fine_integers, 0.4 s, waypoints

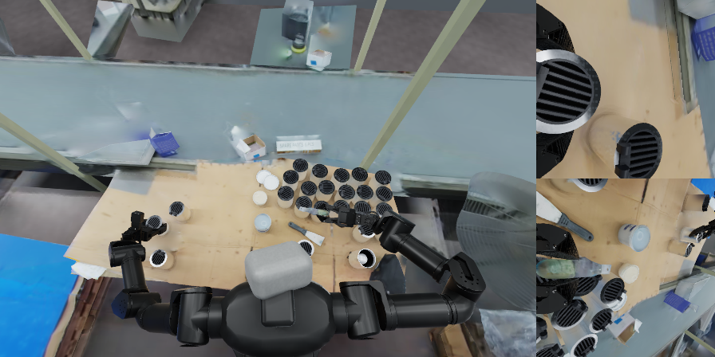R 399 -213 190, 39 70 -61, 91 -20 36, 24. L 443 603 -10, 62 -18 -77, -29 -96 -1, 81. Camera 29 7 1345, 43 0 -90, -3 -100 -2
39937,-21301,19022,-18774,-18027,-12346,2385,44263,60330,-1008,28418,-4244,10361,8107

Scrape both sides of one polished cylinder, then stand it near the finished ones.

39944,-21288,19045,-18743,-18036,-12348,0,44106,60231,-1028,28351,-4327,10399,9240
